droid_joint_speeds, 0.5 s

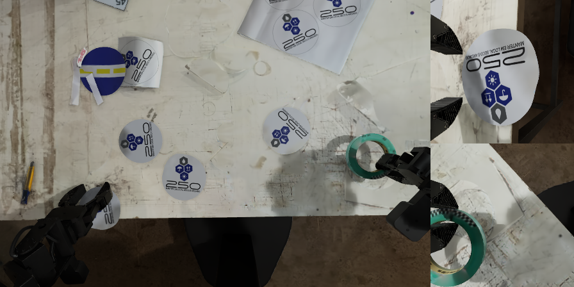R joints -29 -98 52 -134 17 -8 65, 261 -346 65, 0 0 -100, 64 76 0, 19. L joints 59 32 47 -148 -101 -64 -28, 202 384 21, 46 4 -89, -10 100 -1, 61. Camera 298 8 705, 3 7 -100, 0 -100 -7

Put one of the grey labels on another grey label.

[0.00, 0.00, 0.00, 0.00, 0.00, 0.00, 0.00, 1.00, 0.36, -0.52, 0.44, 0.47, 0.37, 0.23, 1.13, 0.59]
